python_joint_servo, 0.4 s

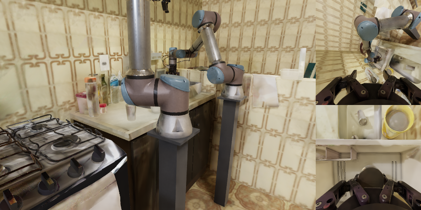R joints 65 -61 99 -128 -90 66, 614 -526 243, 0 0 -100, 100 -1 0, 77. L joints 28 -91 79 -132 -96 -86, 402 -136 816, 30 -76 -58, -22 54 -81, 87. Camera -404 1016 546, 59 -76 -28, -79 -61 0
right.servo_j([1.133, -1.064, 1.729, -2.238, -1.562, 1.149])
right.gripper.move(0.077)
left.servo_j([0.492, -1.590, 1.372, -2.301, -1.674, -1.499])
left.gripper.move(0.087)

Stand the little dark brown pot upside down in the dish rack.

right.servo_j([1.142, -0.977, 1.783, -2.375, -1.562, 1.158])
right.gripper.move(0.036)
left.gripper.move(0.088)
